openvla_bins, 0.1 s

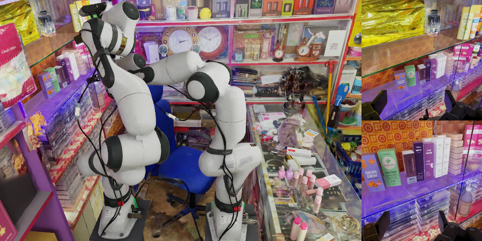R -439 -211 1422, -76 11 64, 55 -42 72, 76. L -407 -346 1205, -69 7 72, 64 -42 64, 89. Camera 1111, -5 -85 -52

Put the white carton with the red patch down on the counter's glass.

147 124 141 121 140 131 217 128 128 128 128 128 128 255
